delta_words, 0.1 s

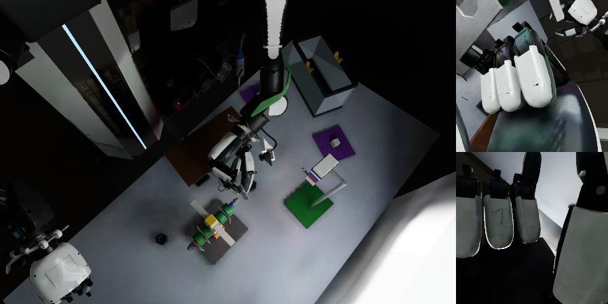R -364 728 -29, 8 99 7, -62 -1 78, 45, tips 39 103 69, 40 33 75, 23 74 8, 39 72 -5, 53 72 -17. L 33 732 175, 19 78 -60, -93 -4 -36, 1, tips 32 -87 67, 31 -58 69, 19 -74 9, 32 -73 -5, 47 -73 -20. Camera 857, 0 93 36, 100 0 0

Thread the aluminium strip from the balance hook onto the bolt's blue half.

R right 0 tipaway 0 open 5t500499500i500500500 L left 5 up 2 near 7 tipnear 1 close 1t500500500i500500500
